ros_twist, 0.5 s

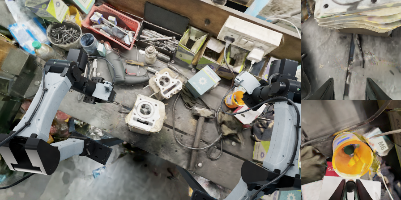R 475 -217 154, 15 4 -99, 92 -37 12, 11. L 242 288 148, 6 -57 -82, -99 -15 3, 33. Camera 184 74 844, 17 8 -98, 42 -91 0

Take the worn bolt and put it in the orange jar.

right_twist: {linear: {x: 0.000, y: -0.004, z: -0.004}, angular: {x: -0.01, y: 0.01, z: -0.01}}
right_gripper: {position: 0.000}
left_twist: {linear: {x: -0.018, y: 0.131, z: -0.053}, angular: {x: 0.47, y: 0.07, z: 0.03}}
left_gripper: {position: 0.034}
